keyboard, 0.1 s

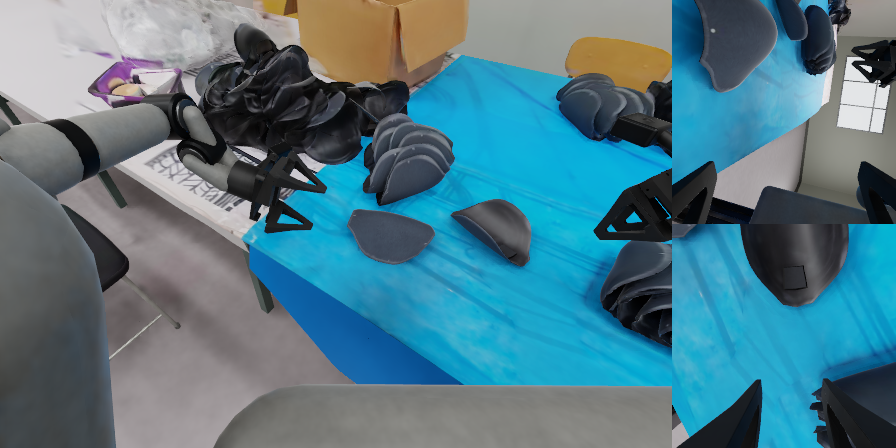R 364 317 297, -25 92 29, 89 10 45, 37. L -39 372 393, 93 29 -22, 28 -96 -6, 89. Base. Camera 483, 0 72 69, 100 0 0

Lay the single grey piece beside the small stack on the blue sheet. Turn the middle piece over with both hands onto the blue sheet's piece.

R> x1 B 4 -3 0.4
